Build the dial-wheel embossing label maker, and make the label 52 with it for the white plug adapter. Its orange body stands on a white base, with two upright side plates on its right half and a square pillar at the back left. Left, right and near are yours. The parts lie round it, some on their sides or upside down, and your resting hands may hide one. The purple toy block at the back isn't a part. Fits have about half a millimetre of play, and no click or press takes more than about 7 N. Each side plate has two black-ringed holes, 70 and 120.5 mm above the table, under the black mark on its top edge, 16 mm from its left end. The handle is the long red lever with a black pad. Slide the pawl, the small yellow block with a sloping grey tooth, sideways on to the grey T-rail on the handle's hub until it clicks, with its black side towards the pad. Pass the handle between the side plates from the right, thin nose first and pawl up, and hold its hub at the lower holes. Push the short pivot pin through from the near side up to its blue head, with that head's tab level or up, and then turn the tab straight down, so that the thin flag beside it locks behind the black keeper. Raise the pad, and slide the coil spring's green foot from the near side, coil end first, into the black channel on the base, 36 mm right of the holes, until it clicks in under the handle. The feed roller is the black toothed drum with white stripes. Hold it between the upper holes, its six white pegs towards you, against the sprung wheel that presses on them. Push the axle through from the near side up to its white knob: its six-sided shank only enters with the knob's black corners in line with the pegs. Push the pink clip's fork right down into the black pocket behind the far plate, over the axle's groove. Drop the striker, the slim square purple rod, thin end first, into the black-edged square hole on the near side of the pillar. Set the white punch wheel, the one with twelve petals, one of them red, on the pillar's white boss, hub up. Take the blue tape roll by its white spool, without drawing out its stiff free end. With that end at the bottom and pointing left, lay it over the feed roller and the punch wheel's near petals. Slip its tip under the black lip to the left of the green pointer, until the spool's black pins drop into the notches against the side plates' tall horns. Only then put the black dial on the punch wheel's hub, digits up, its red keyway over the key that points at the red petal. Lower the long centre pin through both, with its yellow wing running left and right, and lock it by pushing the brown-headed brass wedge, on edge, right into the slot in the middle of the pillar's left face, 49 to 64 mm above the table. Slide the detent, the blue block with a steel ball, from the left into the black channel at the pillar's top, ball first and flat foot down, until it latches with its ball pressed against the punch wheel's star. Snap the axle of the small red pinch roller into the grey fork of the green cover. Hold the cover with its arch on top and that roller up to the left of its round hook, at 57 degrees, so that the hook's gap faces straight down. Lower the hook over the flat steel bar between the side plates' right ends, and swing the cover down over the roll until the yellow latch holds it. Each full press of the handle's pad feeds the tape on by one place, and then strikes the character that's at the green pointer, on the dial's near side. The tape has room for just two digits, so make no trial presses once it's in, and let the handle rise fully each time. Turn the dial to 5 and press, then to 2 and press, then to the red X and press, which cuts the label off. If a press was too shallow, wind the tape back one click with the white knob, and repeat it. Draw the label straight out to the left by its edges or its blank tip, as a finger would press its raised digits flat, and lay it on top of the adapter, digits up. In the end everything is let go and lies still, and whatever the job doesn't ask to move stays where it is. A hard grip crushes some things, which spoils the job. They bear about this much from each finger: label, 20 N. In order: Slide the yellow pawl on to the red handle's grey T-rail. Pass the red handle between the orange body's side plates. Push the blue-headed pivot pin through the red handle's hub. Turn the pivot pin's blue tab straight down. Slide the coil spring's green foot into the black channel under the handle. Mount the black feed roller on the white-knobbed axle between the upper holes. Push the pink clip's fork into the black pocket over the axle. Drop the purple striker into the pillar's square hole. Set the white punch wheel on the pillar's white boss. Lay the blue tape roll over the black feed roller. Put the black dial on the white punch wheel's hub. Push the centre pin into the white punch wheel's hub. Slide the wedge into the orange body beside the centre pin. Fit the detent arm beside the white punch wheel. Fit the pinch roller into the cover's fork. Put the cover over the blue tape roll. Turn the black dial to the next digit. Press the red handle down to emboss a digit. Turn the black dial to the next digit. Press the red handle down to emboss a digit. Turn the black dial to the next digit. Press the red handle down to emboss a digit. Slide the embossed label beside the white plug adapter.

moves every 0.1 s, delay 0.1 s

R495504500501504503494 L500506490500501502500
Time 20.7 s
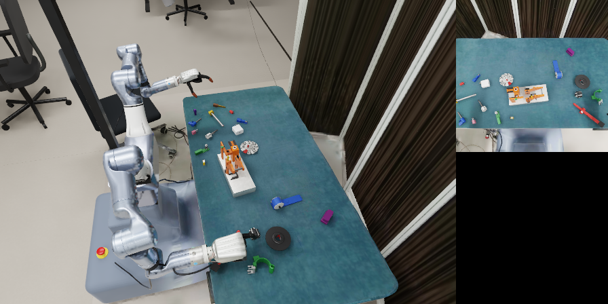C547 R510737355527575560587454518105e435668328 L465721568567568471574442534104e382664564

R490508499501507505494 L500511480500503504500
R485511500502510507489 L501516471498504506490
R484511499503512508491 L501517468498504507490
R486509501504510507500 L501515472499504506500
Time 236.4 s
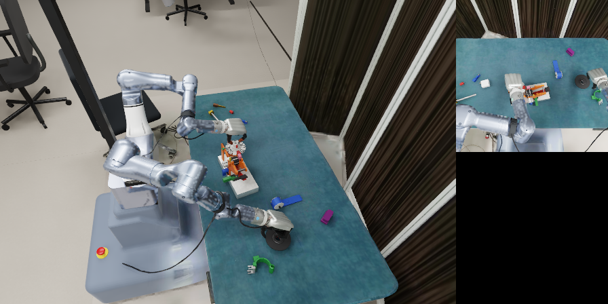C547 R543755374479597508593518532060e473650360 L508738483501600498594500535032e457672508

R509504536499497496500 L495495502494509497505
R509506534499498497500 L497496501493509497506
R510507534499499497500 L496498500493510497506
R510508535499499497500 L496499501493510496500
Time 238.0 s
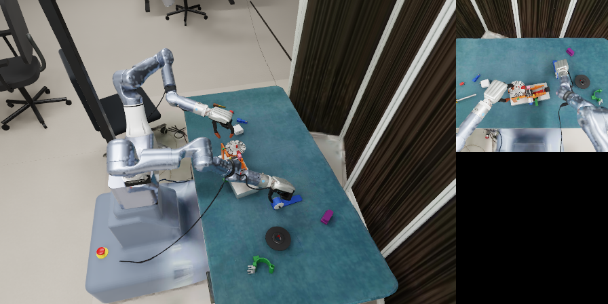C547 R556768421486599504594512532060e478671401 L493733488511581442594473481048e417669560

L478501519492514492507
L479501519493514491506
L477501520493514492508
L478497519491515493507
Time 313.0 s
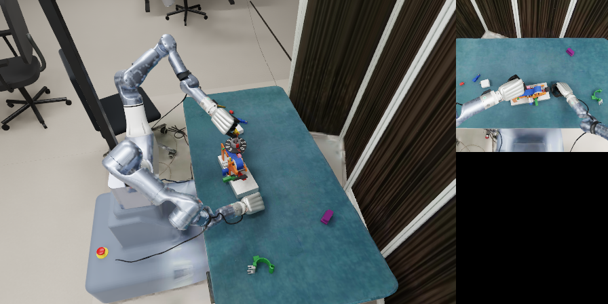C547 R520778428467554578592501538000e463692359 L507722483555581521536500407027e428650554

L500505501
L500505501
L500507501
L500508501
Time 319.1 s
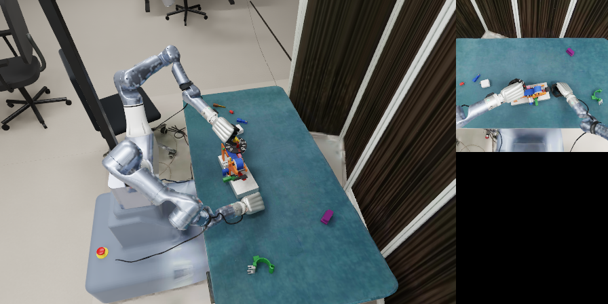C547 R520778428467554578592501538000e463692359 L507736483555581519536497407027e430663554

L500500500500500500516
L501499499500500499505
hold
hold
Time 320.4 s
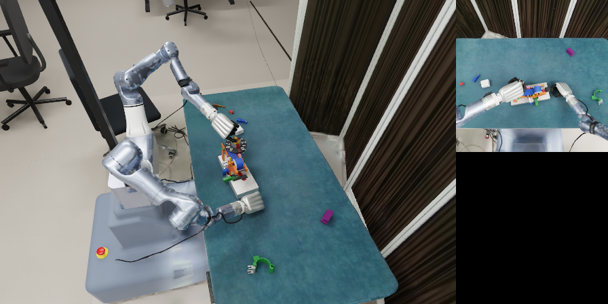C547 R519778430467554577592501538000e463692360 L507728485555581518539493408036e426660556

R497500509 L491505536488485503500
R497500508 L491505535489485501500
R497500507 L490508534488485502500
R498499506 L491509534487485502500
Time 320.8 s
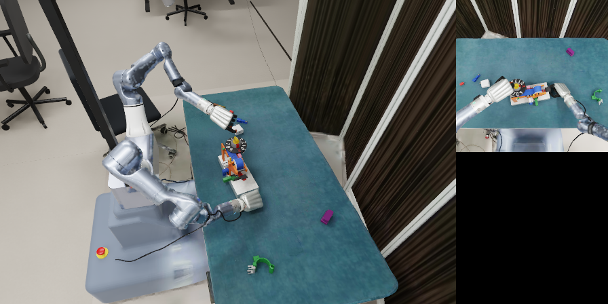C547 R519779432467554578592501538000e463693360 L504730498550585515556482419036e418663560

R498499505 L491508534488485501500
R499499505 L491508535488485501500
R499499505 L491508535488485502500
R499499504 L491507535488485502500
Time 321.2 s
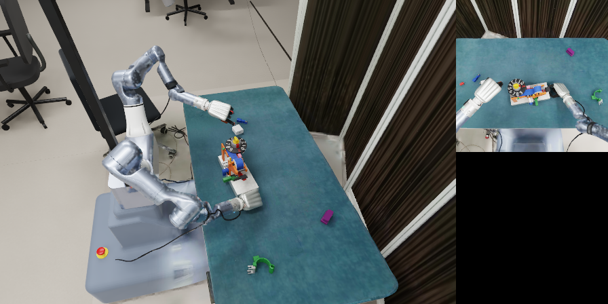C547 R518779433467554578592501538000e463693361 L500733512545589509572470438036e408669563

R498499505 L491508534488484501500
R498499505 L491509534489484501500
R497499506 L491509533488484501500
R497499507 L492509534488484501500
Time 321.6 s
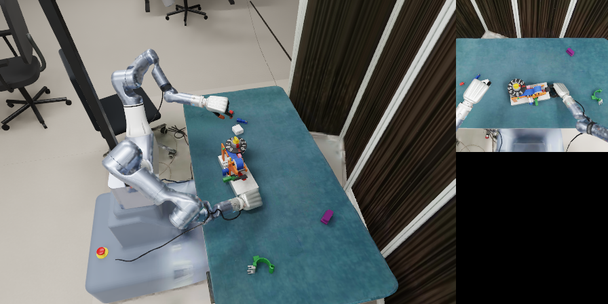C547 R518779433468555577593501538000e463693361 L496736527542591502585462465036e399674564

R496499508 L492511533489484500500
R496499508 L492512533490484500500
R496499508 L492514531489484500500e491513497
R496499508 L492514532489484499500
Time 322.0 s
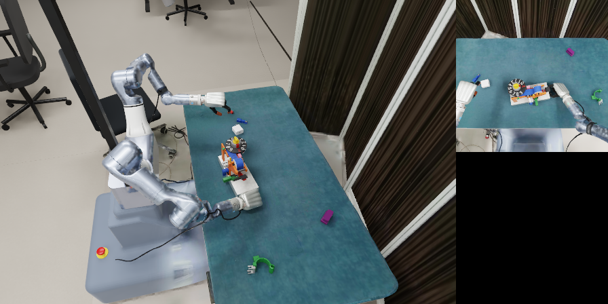C547 R518779433468555577593501537000e463693361 L493741541542591497590458492036e393679563

R496499508 L491515531490483499496
R496499508 L491515531490483500500
R496499508 L492515530489483500500
R496499508 L492515531490483499500
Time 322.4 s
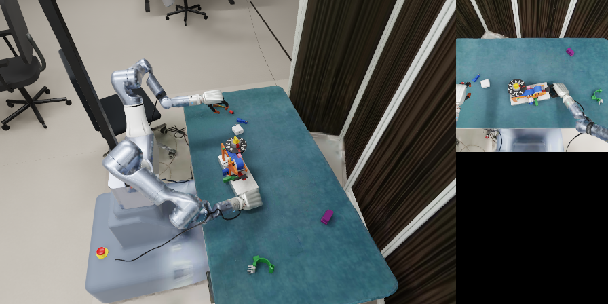C547 R518779433468555578593501537000e463693361 L490747554544590494589458520036e390685560

R496499508 L492515530490483499500
R496499508 L492515530490484499500
R496499508 L492515530490484499500
R496499508 L492515531490483500500
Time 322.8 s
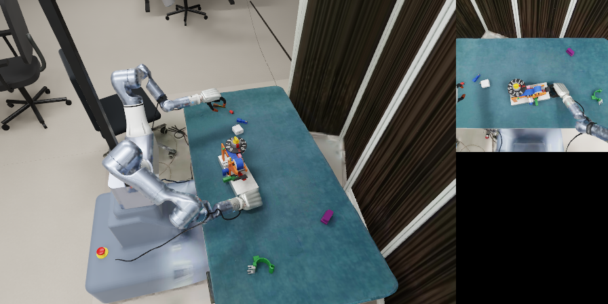C547 R518779433468555578593501537000e463693361 L487753567547588492580462546036e388691558

R496499508 L492514530489483499500
R496499508 L492514530489483499500
R496499508 L492515530490483500500
R496499508 L493515530490484499500
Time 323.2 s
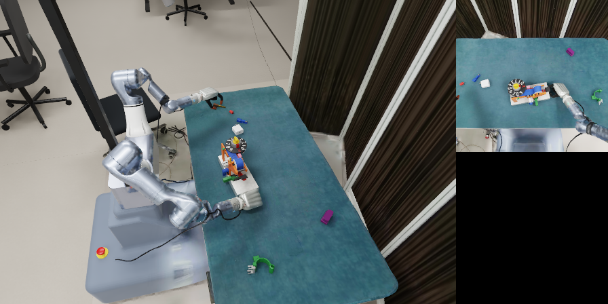C547 R518779433468555578593501537000e463693361 L483758578550586491567469567036e388694556

R496499508 L493515529490484499500
R496499508 L493515529490484499500
R496499508 L494515527489484499500
R496499508 L495514525490485499500
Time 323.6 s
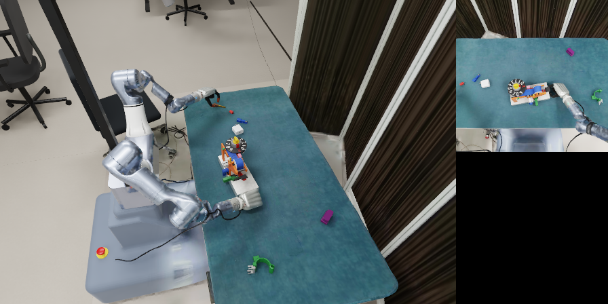C547 R518779433468555578593501537000e463693361 L479765593554584491545480587036e391697555

R496499508 L498509515493491499500
R496499508 L498507512495493500500e509497502
R496499508 L498507513495493500500e510497502
R496499508 L498505514496493500500
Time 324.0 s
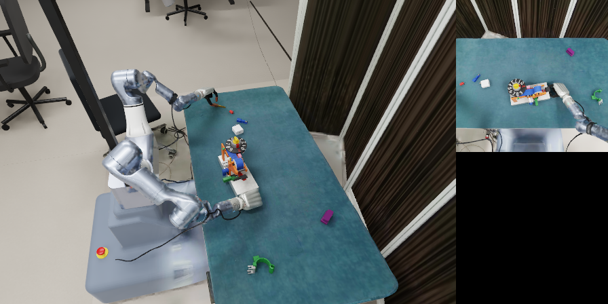C547 R518779433468555578593501537000e463693361 L477769600555583491533488594036e395697554

R496499508 L499504510496494499500
R496499508 L500503506497496499500
R496499508 L500504504497497500500
R496499508 L500503504498497500500
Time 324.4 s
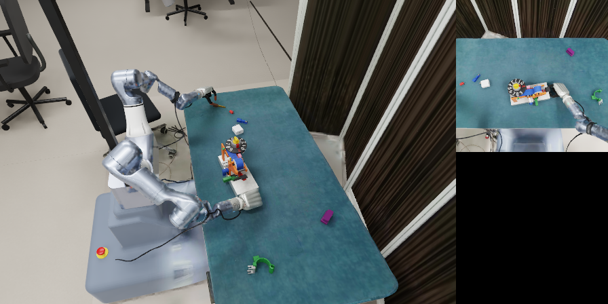C547 R518779433468555578593501537000e463693361 L476771603556582492526492596036e397697554

R496499508 L500503505498497499500
R496499508 L500503505498497499500
R496499508 L500503505498497500500
R496499508 L501502503
